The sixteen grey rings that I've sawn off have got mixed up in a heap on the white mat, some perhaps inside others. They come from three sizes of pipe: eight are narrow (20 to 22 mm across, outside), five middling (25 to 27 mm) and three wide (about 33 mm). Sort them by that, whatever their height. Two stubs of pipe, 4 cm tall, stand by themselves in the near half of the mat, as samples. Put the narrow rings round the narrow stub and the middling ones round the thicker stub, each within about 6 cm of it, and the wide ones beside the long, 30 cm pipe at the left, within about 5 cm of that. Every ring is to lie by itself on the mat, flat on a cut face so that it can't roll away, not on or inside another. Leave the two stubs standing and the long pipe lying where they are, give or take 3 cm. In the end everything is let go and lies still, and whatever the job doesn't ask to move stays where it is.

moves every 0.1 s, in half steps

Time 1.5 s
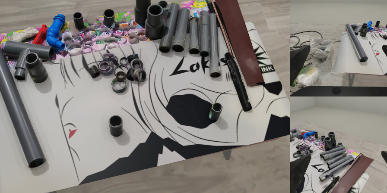C561 R565619367426527562563497577102e667626250 L435623275469529590594498533101e512628140

R470516499498492495460
R442532497496486491460
R406552495490472481460e543460635
R381568495488462473460e549432691
R376574496487454465470
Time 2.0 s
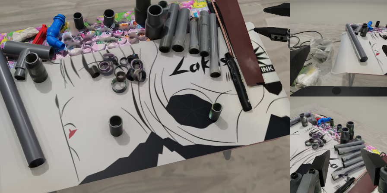C561 R544630365419543541543494590042e672618278 L435623275469529590594498533101e512628140

R377576497486452464482
R378568505488452464495e432424719
R378570505487450463500e397410711
R373572506486448460500e360402703
R363582510486444455500e315388698
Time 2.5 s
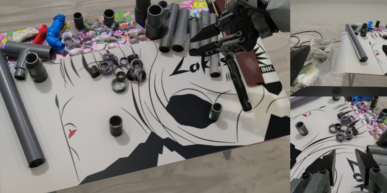C561 R516646361424565503504500600031e654603323 L435623275469529590594498533101e512628140

R351590515487442454500e272410677
R347594524491442451500e233420648
R378570532497458461500e272432599
R421538538501480478500e349452543
R476522530501496489500
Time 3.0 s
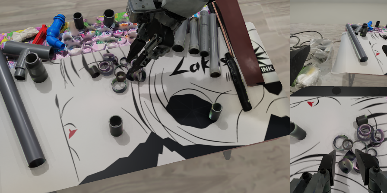C561 R489661361447581475471511595031e612591346 L435623275469529590594498533101e512628140

R497510514
R503502506
hold
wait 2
R489518496503482499500
R476536489504462500500
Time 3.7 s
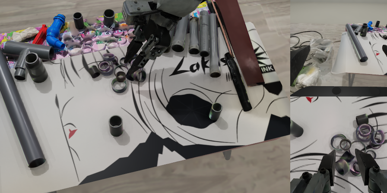C561 R488664361450582471462510592031e607591347 L435623275469529590594498533101e512628140

R477540492503476499500
R486534501
R493522501
R494514494
R498506499500500500485
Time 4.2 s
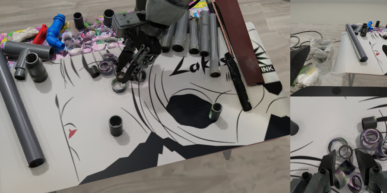C561 R485670360452582469457509590029e600592347 L435623275469529590594498533101e512628140

R500502500500500500485
R500502500500500500489
hold
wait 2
R498486499500500500506
R498472499
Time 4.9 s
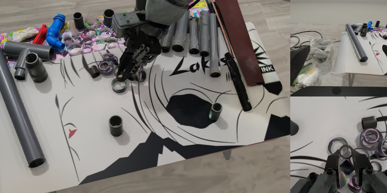C561 R485669360453582469457509590020e600591347 L435623275469529590594498533101e512628140

R498454499
R499446502
R497462501
R497482501e503484504
R501496498e503488504
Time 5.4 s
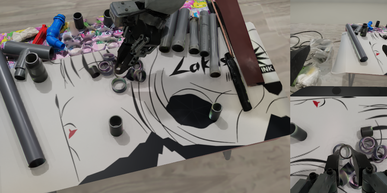C561 R484662360452582468457509590020e601588348 L435623275469529590594498533101e512628140

R503498504
hold
R500496500
hold
hold
hold
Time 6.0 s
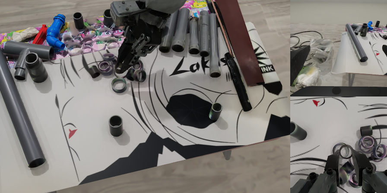C561 R484661360452582469457509590020e602587348 L435623275469529590594498533101e512628140

hold
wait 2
R527502492503500499500
R555504488504500497500
R594508475506500494500
R615512464509500492500
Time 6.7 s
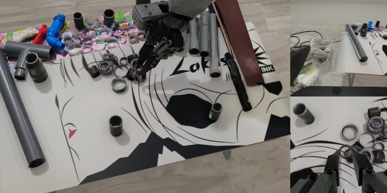C561 R498662358454585473459506591020e615585347 L435623275469529590594498533101e512628140

R627512459513500489500
R625512453513500489500
R623510452513500489500
R625512453513498489500
R609520458509498492500
